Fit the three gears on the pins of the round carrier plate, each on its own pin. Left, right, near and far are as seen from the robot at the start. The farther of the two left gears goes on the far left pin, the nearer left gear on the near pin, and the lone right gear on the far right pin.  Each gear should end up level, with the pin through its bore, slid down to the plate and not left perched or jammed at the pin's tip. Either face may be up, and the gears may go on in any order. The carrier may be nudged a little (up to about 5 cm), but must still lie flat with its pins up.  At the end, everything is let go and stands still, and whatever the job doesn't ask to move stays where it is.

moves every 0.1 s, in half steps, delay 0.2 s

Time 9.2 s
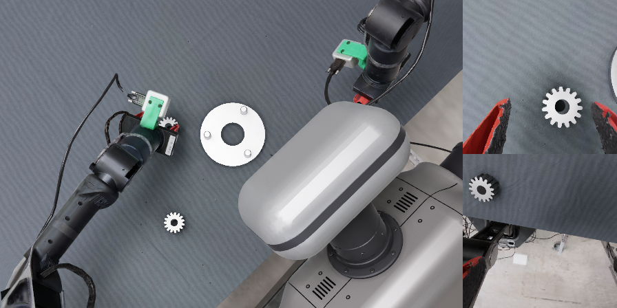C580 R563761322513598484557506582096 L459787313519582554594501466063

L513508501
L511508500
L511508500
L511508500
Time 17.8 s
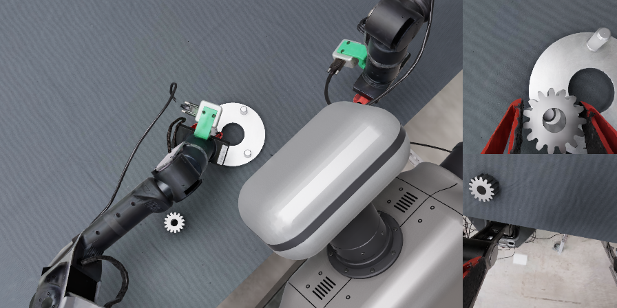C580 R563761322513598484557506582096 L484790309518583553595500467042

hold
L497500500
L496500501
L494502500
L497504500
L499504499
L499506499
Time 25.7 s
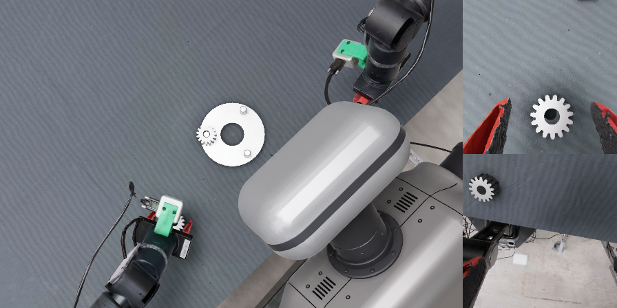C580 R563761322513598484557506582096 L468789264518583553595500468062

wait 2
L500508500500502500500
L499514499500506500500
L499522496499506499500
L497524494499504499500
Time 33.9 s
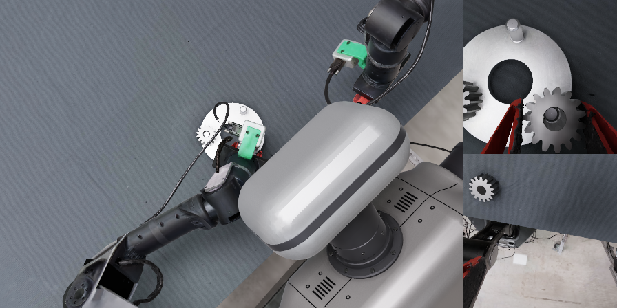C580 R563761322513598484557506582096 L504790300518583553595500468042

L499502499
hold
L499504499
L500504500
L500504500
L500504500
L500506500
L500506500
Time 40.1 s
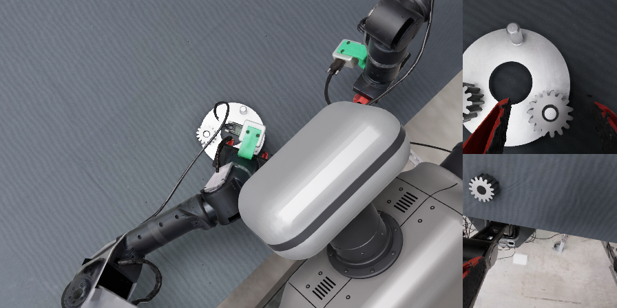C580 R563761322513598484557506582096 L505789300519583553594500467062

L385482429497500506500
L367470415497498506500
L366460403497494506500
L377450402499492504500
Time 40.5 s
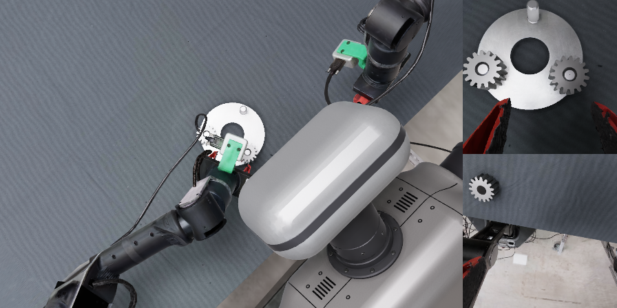C580 R563761322513598484557506582096 L494785291521583552593499464062

L399446409500492503500
L421454426503492503500
L447468451503492503500
L471488475
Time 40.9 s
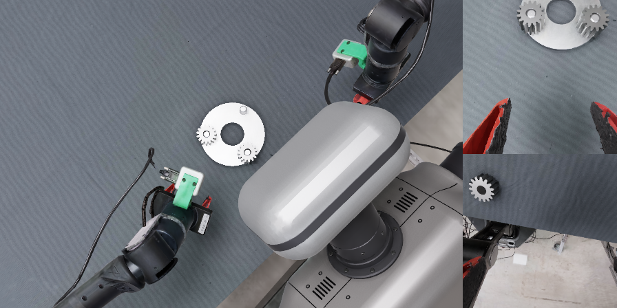C580 R563761322513598484557506582096 L476775274520583552594499465062

L489496492
hold
hold
hold
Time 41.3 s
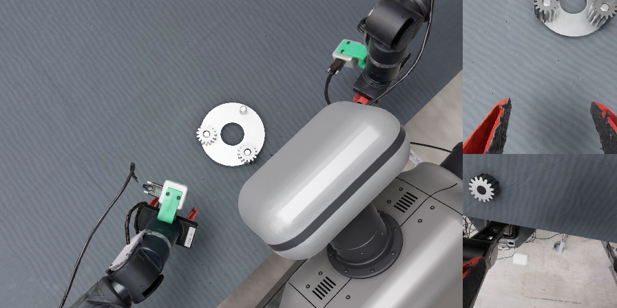C580 R563761322513598484557506582096 L471773269518583553595500468062

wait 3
R499502499
R493510499500496506500
R487522496499490510500
R482534493499486516500
R477542489499482518500
R476546485499480521500
R473550479499476524500
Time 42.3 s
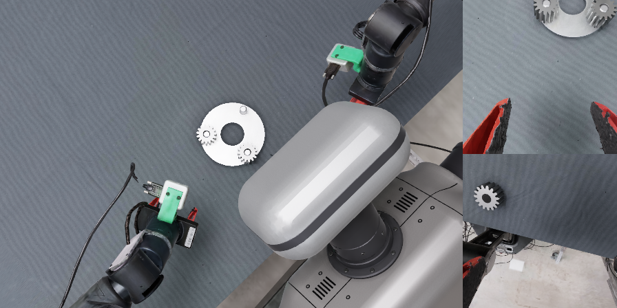C580 R559766322505599485550511586096 L471773269518583553595500468062

R474552475499472527500
R473550471502470530500
R474548466503470531500
R477544463503468531500
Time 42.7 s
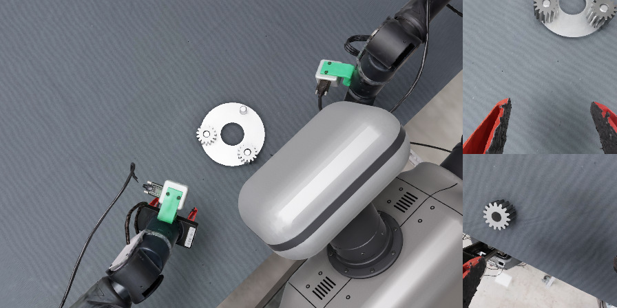C580 R553776319490598486531517594096 L471773269518583553595500468062

R480538461503468531500
R481532459506468531500
R485526458507470530500
R488520458507472530500
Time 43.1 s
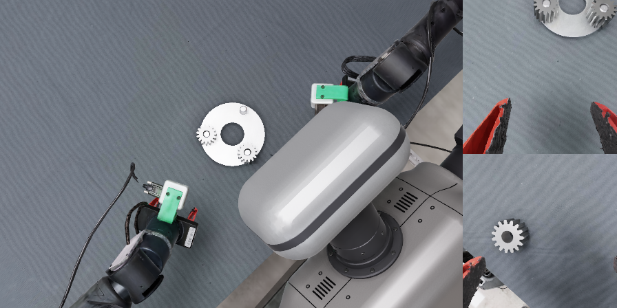C580 R547784313470594486504516599096 L471773269518583553595500468062

R491514458507474527500
R494510460507476524500
R495506465507480521500
R497502472506484517500
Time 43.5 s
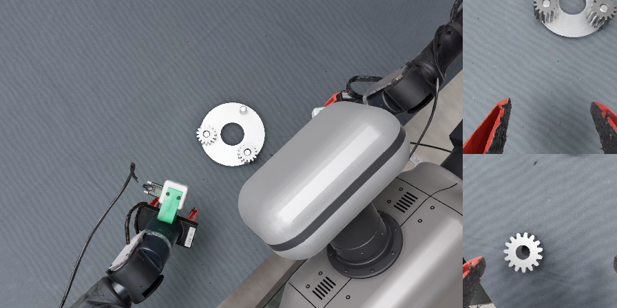C580 R544788307455588485482507598096 L471773269518583553595500468062

R498500476504488513500
R498498484503492508500
R500498489
R499496493
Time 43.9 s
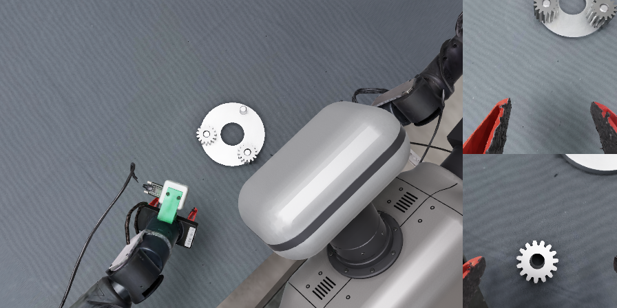C580 R544789303447583484472500596096 L471773269518583553595500468062

R499496496
R497498497
R497498497
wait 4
R499508496500498500481
R496518493500498500481
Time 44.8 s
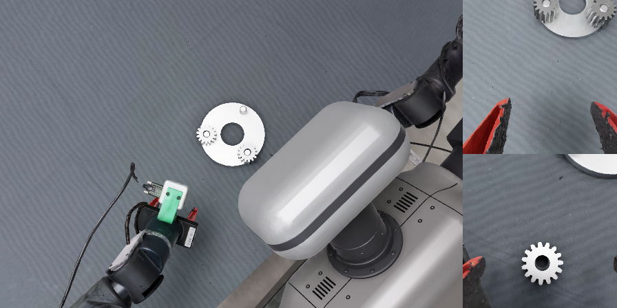C580 R544789302446583484471500596096 L471773269518583553595500468062

R494526489499498499489
R494532492
R496532496500500500485
R500534500500500500485
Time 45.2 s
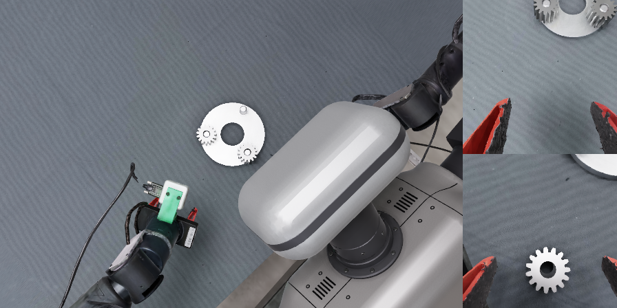C580 R543791300446583482469500595078 L471773269518583553595500468062

R503534503500500497492
R504534504
R501526501
R503520503
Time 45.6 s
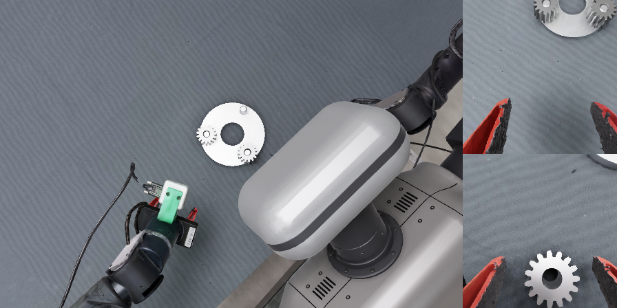C580 R542797299446582482468501595063 L471773269518583553595500468062

R501510501501502499460
R503506503501502499460
R503506503501500499460
R504506501499500499460
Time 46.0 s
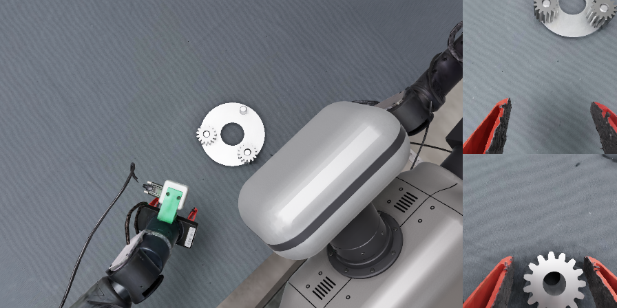C580 R542799299446582482468500595046 L471773269518583553595500468062

R503506503499502499460
R503506503501502499460
R503494503
R504482501
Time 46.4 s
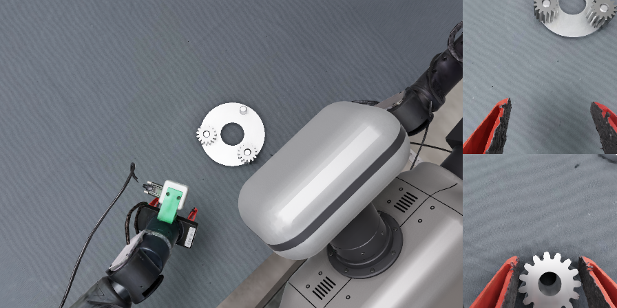C580 R542799299446582482468500595042 L471773269518583553595500468062

R501472501
R497464500
R493460499
R494462500
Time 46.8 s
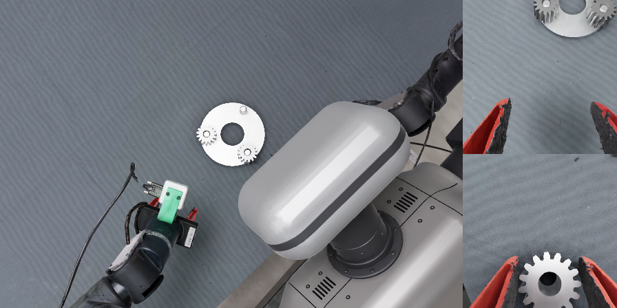C580 R543798299448584483469500595042 L471773269518583553595500468062

R494462500
R494460500
R494460497
R494460497
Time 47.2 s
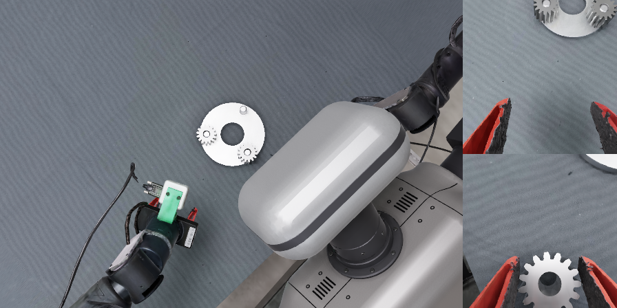C580 R543792300448584483469500595042 L471773269518583553595500468062

R494462497
R494460497
R496460499
R494460500
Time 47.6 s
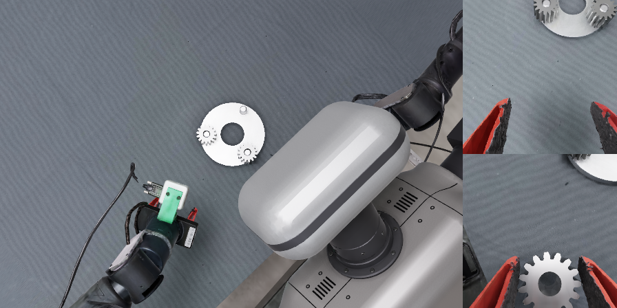C580 R543786299448584483469500595042 L471773269518583553595500468062

R494462500
R496462499
R496472496
R496482499
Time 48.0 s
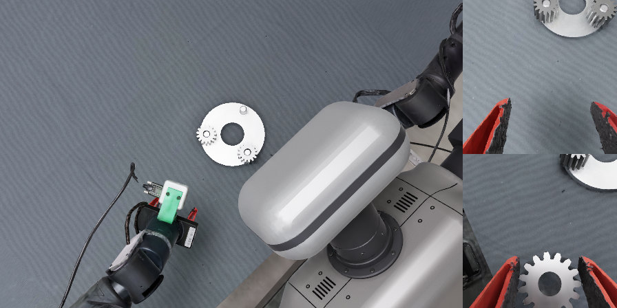C580 R543781300448584483469500595042 L471773269518583553595500468062

R496490499
R496490499
R496490496
R496490496
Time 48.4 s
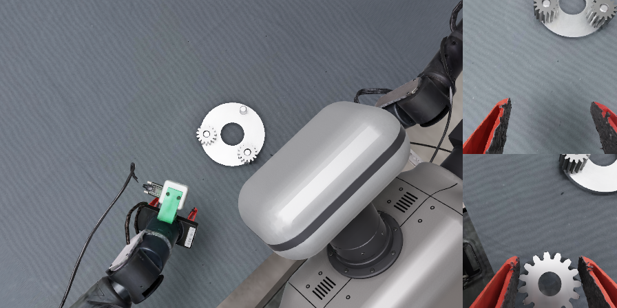C580 R543779300448584483469500595042 L471773269518583553595500468062

R497492497
R497494500
hold
hold
hold
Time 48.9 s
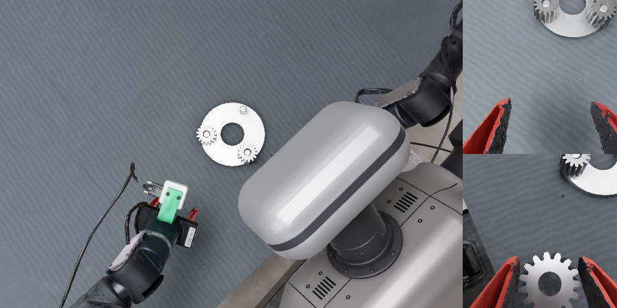C580 R543778299447583483469500595042 L471773269518583553595500468062

hold
R490508504
R465526519501498499490
R428548542
R388554561503498497490
R361544571
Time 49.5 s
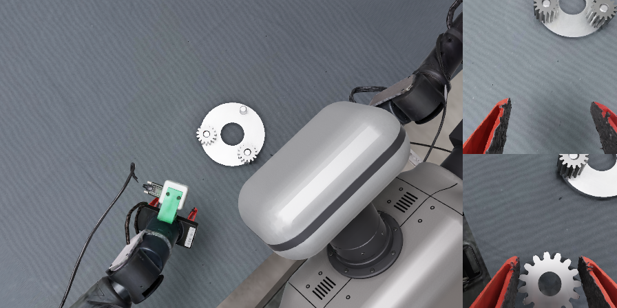C580 R539781302448583482469501595042 L471773269518583553595500468062

R344524574503500503490
R349506568500502506490
R373492555499502504490
R416490535500502503490
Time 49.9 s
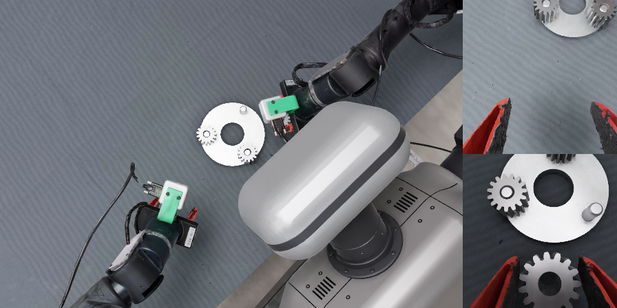C580 R514788316448584483469500595042 L471773269518583553595500468062

R459494516
R489500500
hold
hold
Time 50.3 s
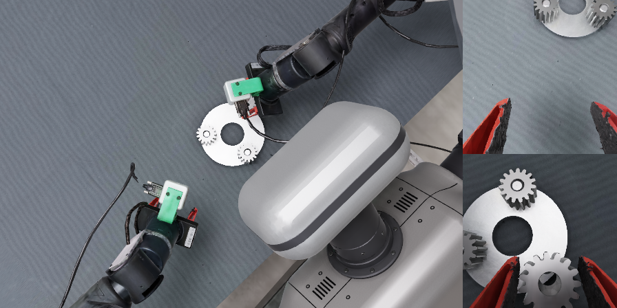C580 R500787321446583484471500596042 L471773269518583553595500468062

R499502501
R499502501
R499502501
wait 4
R499502501
R497504500
R496506499
R497506497
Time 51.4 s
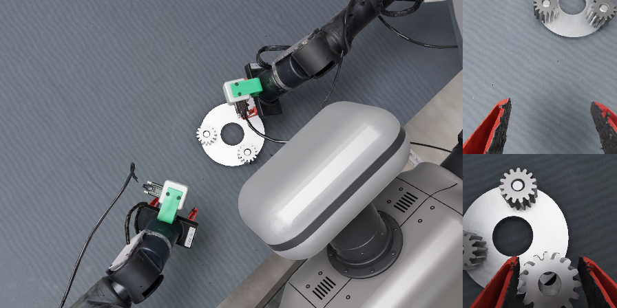C580 R500787321446583483470500596042 L471773269518583553595500468062

R499506496
R499506496
R497506497
R497508497
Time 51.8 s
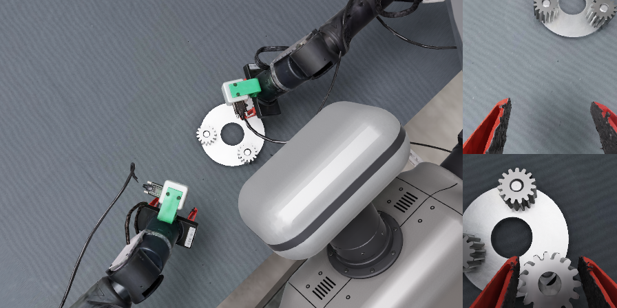C580 R499788321447583483470500596042 L471773269518583553595500468062

R497506497
R497504497
R499504499
R499506499
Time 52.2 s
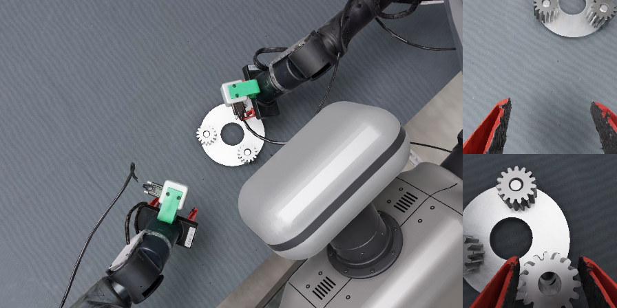C580 R499789321447583483471500596042 L471773269518583553595500468062

R500508497
R500506497
R500504497
hold
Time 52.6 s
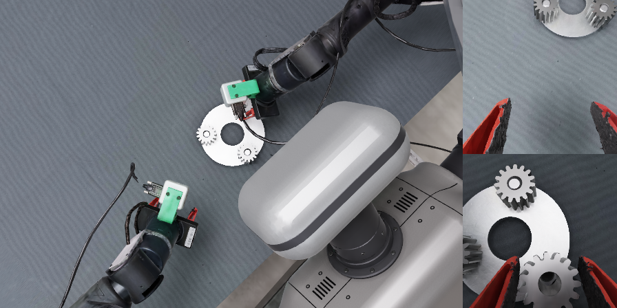C580 R499790321447583484471500596042 L471773269518583553595500468062

hold
hold
hold
hold
hold
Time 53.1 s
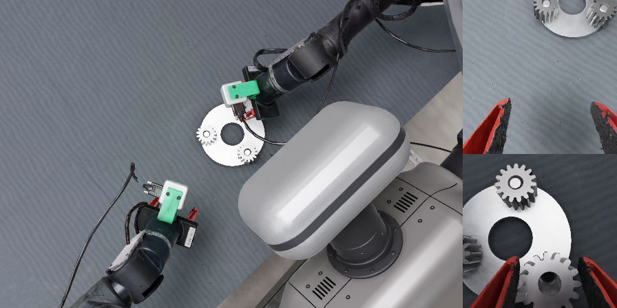C580 R499790321447583483470500596042 L471773269518583553595500468062

hold
R500502500
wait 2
R500504500
R500504500
R500506500
R500504500
R500506500
R500508500
R500512500
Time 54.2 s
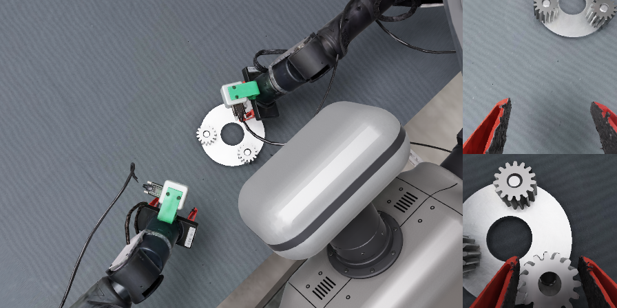C580 R499791321446583483470500595042 L471773269518583553595500468062

R500510500
R501510499
R500508500
R500508500
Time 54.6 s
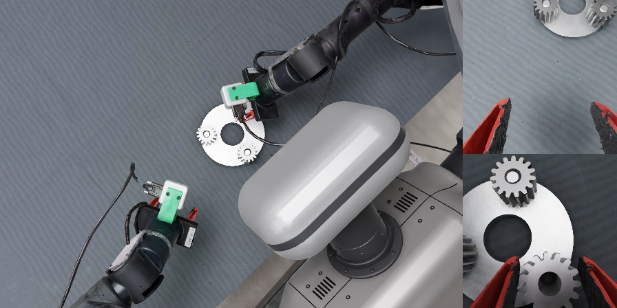C580 R499793321446583483470500596042 L471773269518583553595500468062

R500508500
R501506499
R501504499
R500504500
